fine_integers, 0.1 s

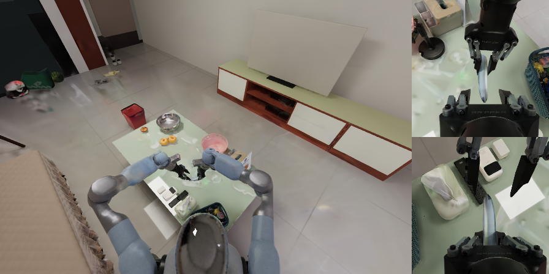R 587 56 210, 3 26 -97, 96 26 10, 22. L 571 117 264, 11 -53 -84, -97 -25 3, 52. Camera -74 -6 1340, 69 1 -72, 2 -100 1
58688,5550,21042,-18076,-23826,-3461,2152,57097,11662,26423,21424,-16473,6107,5228

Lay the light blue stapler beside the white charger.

58708,5522,21068,-18090,-23818,-3459,0,57571,9853,23304,21322,-16448,6360,5098
